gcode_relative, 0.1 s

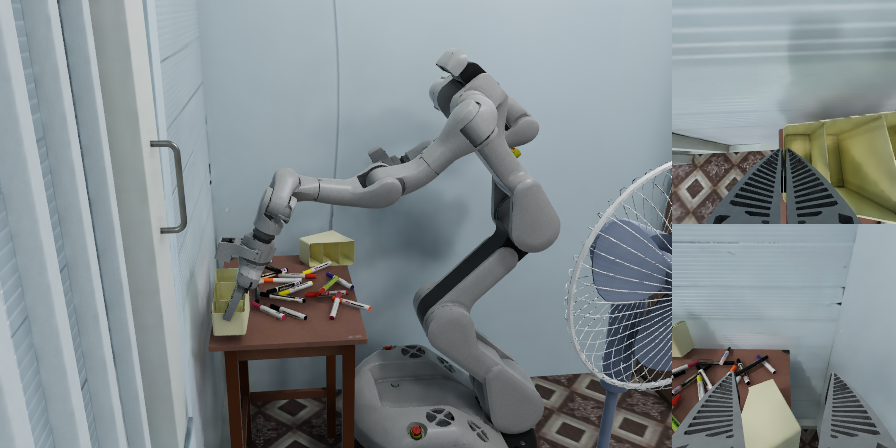R 329 -254 236, 92 1 -40, 1 -100 0, 119. L 689 320 88, 41 -2 -91, -5 -100 0, 2. Camera 559 1782 870, -10 -93 -34, -99 11 0

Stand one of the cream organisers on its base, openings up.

T1 G91 G1 X0.0 Y0.0 Z0.0 A0.0 B0.0 C0.0 S119.0
T2 G91 G1 X0.1 Y-0.3 Z-5.2 A0.0 B0.0 C0.1 S0.0
